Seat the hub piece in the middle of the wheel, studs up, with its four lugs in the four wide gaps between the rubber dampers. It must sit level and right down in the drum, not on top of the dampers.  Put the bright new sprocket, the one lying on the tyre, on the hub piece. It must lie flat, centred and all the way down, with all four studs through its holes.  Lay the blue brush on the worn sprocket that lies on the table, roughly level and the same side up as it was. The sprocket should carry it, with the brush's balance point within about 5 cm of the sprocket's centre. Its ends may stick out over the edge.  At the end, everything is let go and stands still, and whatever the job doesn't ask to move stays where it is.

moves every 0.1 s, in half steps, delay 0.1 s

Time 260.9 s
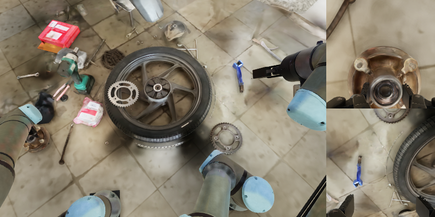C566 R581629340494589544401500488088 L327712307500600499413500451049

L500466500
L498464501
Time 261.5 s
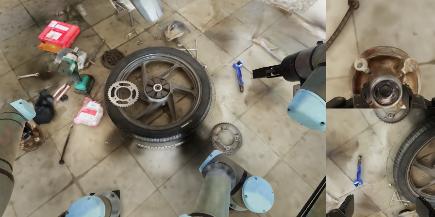C566 R581629340494589544401500488088 L327703307500600499413500451049

L498464501
L498466501
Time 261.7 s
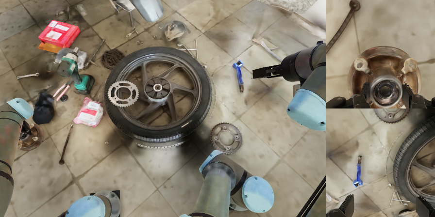C566 R581629340494589544401500488088 L327700307500600499413500451049

L498478501
L498488501
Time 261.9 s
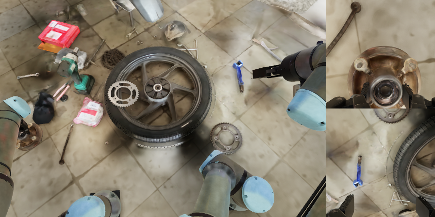C566 R581629340494589544401500488088 L327697307500600499413500451049

hold
hold
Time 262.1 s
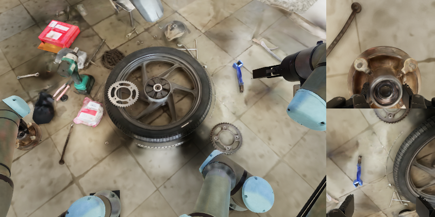C566 R581629340494589544401500488088 L327696308500600499413500451049

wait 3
L506498513
L524490542
L552480586
L585470626
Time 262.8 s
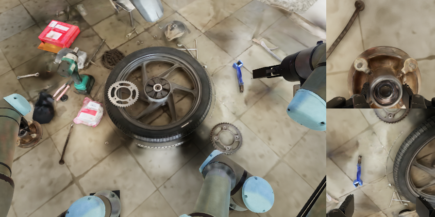C566 R581629340494589544401500488088 L330695312500600500413500451049

L619462656
L656454674
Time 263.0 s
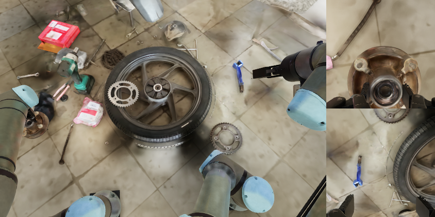C566 R581629340494589544401500488088 L338692324500600500413500451049

L692450679
L723446670500498500490
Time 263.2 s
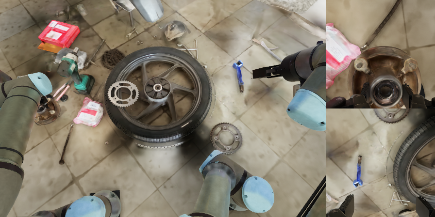C566 R581629340494589544401500488088 L352687340500600500413500451049

L750444653
L766442626
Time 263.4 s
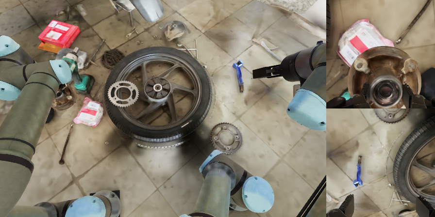C566 R581629340494589544401500488088 L373682356500600500413500450049

L772444596
L764448566500498500490
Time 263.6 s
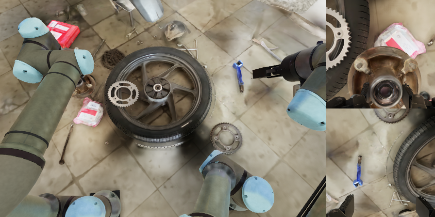C566 R581629340494589544401500488088 L398676367500600500413500450049

L741454540
L704462518
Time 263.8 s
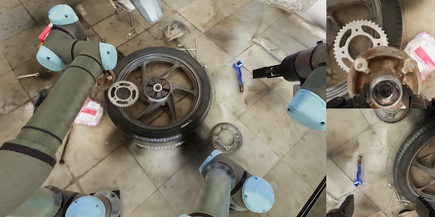C566 R581629340494589544401500488088 L422671373500600500414500449049

L655472504
L597486498
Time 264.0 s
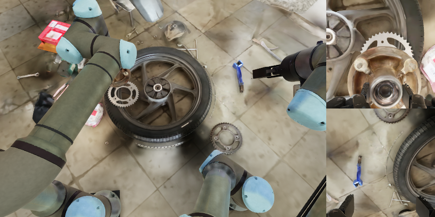C566 R581629340494589544401500488088 L440668374500600500414500449049

L541496498
L511502499
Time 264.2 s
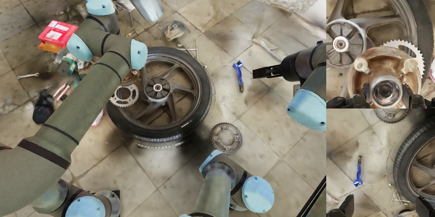C566 R581629340494589544401500488088 L448666374500600500414500449049

hold
hold
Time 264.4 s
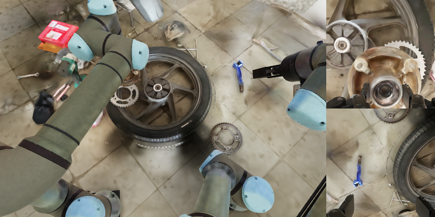C566 R581629340494589544401500488088 L448666374500600500414500449049

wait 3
L543530511500504500490
L638600525500512500490
L726664523499520498490
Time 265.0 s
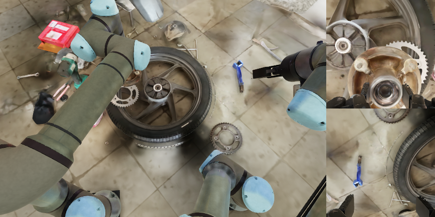C566 R581629340494589544401500488088 L453670375500600500413500450049

L668626508499514498490
L611586496500510500490
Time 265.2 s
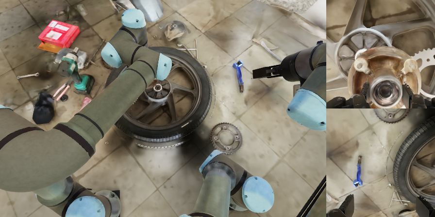C566 R581629340494589544401500488088 L474685377500600500410500456049

L539532497
L532524498
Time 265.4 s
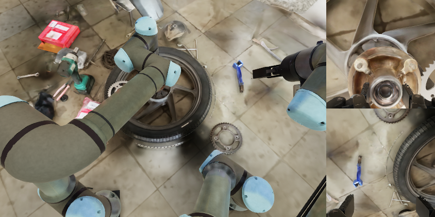C566 R581629340494589544401500488088 L481691377500600500409500458049

hold
hold
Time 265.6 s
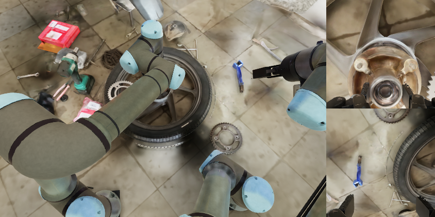C566 R581629340494589544401500488088 L483692377500600500409500459049

hold
L501506493
L507512486
L507520486
L505520493
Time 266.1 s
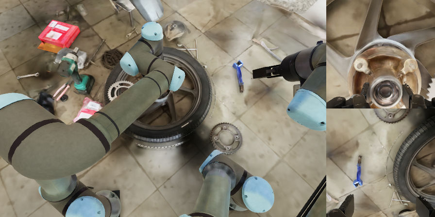C566 R581629340494589544401500488088 L484694376500600500409500459049

L501522497
L502522499
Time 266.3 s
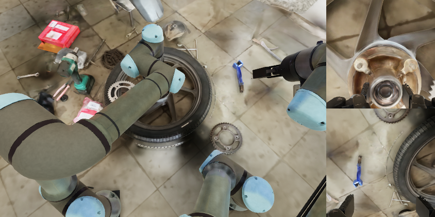C566 R581629340494589544401500488088 L484695375500600500409500459049

L502520499
L500518500
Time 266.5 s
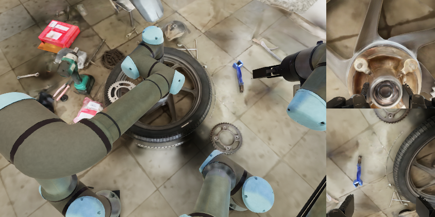C566 R581629340494589544401500488088 L484697375500600500409500459049

L499514498
L500514500
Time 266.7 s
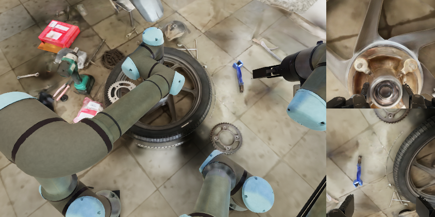C566 R581629340494589544401500488088 L484698375500600500409500459049

L500512500
L500508500
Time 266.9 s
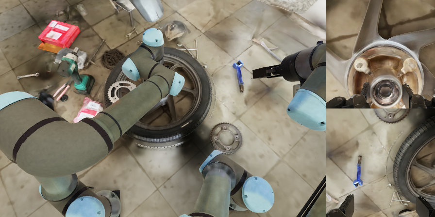C566 R581629340494589544401500488088 L484700375500600500409500459049

L500502500500500500514
L500502500500500500513
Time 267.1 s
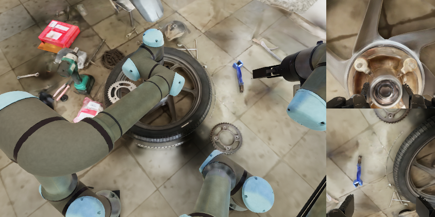C566 R581629340494589544401500488088 L484700375500600500409500459049

L499502498500500500513
L499502498500500500509
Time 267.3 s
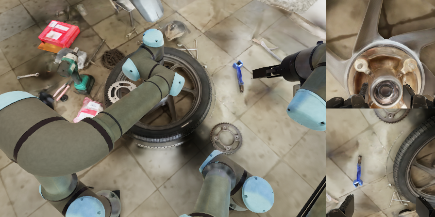C566 R581629340494589544401500488088 L484700375500600500409500459057

hold
hold
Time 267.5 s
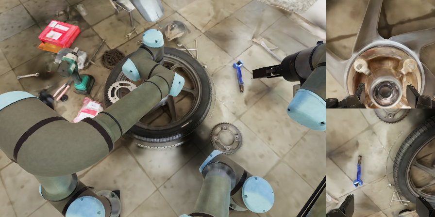C566 R581629340494589544401500488088 L484700375500600500409500459062

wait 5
L500488500
L500476500
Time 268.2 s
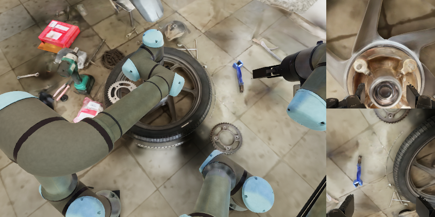C566 R581629340494589544401500488088 L484700375500600500409500459062

L501466502
L501466502
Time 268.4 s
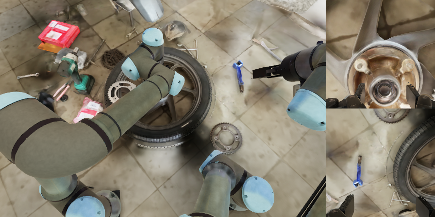C566 R581629340494589544401500488088 L484698375500600500409500459062

L501466502
L500466500
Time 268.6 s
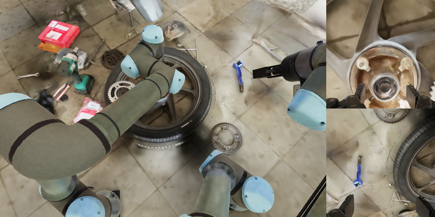C566 R581629340494589544401500488088 L484695375500600500409500458062

L501466502
L500468500
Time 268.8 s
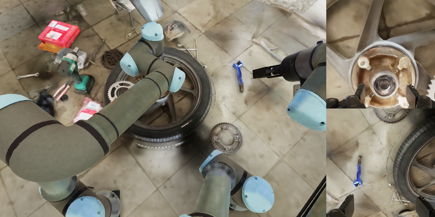C566 R581629340494589544401500488088 L484692375500600500409500458062

L501480502
L500490500
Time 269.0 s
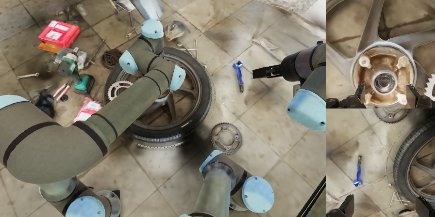C566 R581629340494589544401500488088 L484689375500600500409500458062

hold
hold
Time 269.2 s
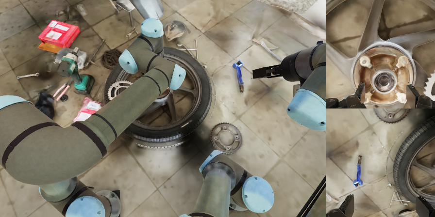C566 R581629340494589544401500488088 L484689375500600500409500458062

hold
L491502500498502501500
L464506504499508503500
L425514505500516504500
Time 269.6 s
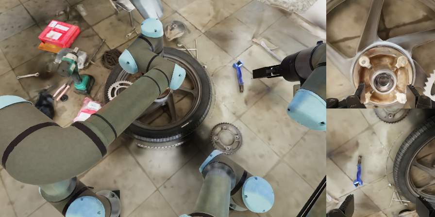C566 R581629340494589544401500488088 L483689375500600500409499459062

L386522503502524508500
L361526498501530511500
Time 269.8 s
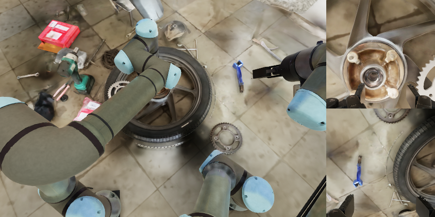C566 R581629340494589544401500488088 L475690375498600500407498465062

L345530492497534512500
L339530484495536513500
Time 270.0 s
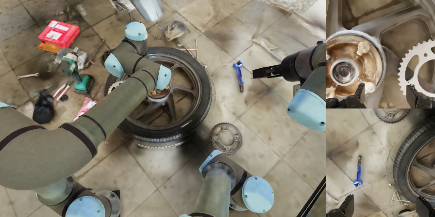C566 R581629340494589544401500488088 L462693375494600500404495474062

L340530477494534512500
L353526471494532512500
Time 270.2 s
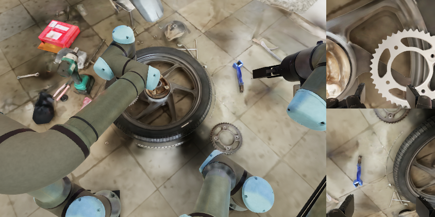C566 R581629340494589544401500488088 L448695373490600500402490485062

L374524469494528510500
L403518473495524507500
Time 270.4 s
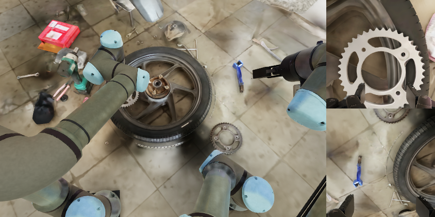C566 R581629340494589544401500488088 L434698371487599499401487495062

L438512481497514504500
L472506491499506503500
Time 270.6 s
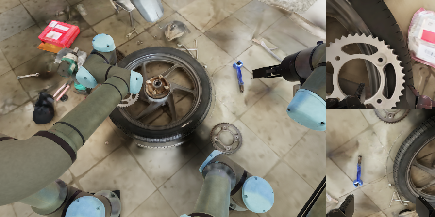C566 R581629340494589544401500488088 L426699368485599498401485503062

L494502496
hold
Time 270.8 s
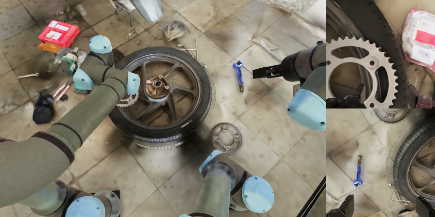C566 R581629340494589544401500488088 L424700368484599498401484504062

hold
hold
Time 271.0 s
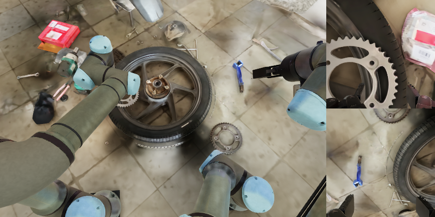C566 R581629340494589544401500488088 L424700368484599498401484504062

hold
L500508500
L498516501
L496522502
L496524500
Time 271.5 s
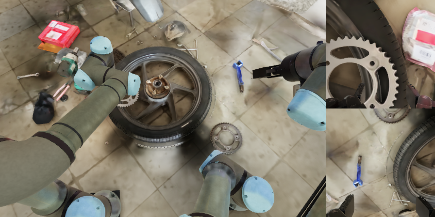C566 R581629340494589544401500488088 L424701368484599498401484504062

L496524500
L496524500
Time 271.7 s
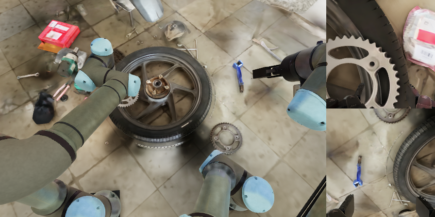C566 R581629340494589544401500488088 L424703368484599498401484504062

L496522500
L496520500
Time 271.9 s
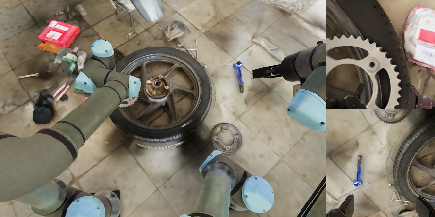C566 R581629340494589544401500488088 L423705368484599498401484504062

L496518500
L496516500
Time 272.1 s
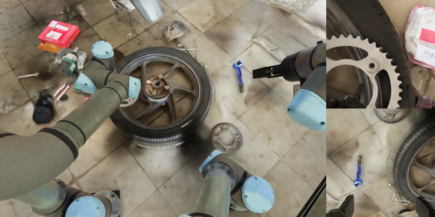C566 R581629340494589544401500488088 L423707367484599498401484504062

L496510500
L498508501
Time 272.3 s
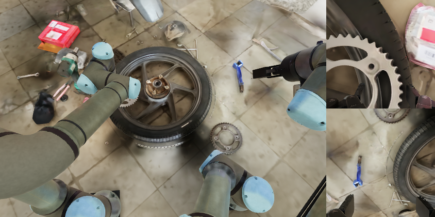C566 R581629340494589544401500488088 L423708367484599498401484504062

L498504501500500500460
L498504501500500500460
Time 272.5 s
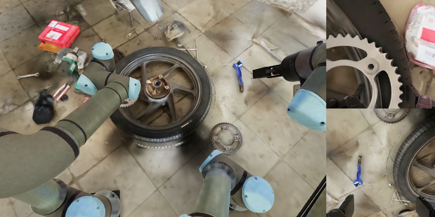C566 R581629340494589544401500488088 L423708367484599498401484504061

L498500501500500500460
L500500500499500498460
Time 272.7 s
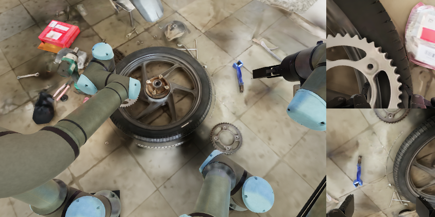C566 R581629340494589544401500488088 L423708368483599498401484504048

L500498500499500498460
L500496500500500500460
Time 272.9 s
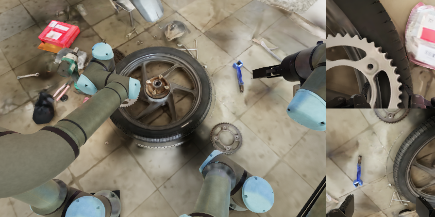C566 R581629340494589544401500488088 L423708367484599498401484504048

L500490500
L498486501
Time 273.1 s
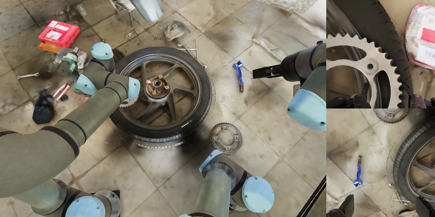C566 R581629340494589544401500488088 L423708367484599498401484504048

L501478502
L502474504
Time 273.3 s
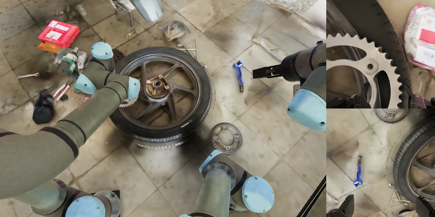C566 R581629340494589544401500488088 L422707367484599498401484504048

L502470504502500495490
L502470504502500490490
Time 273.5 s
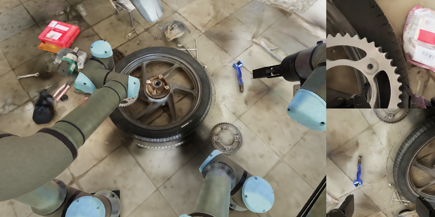C566 R581629340494589544401500488088 L423705367484599498401484504048

L501470502502500486490
L501470502503500488490
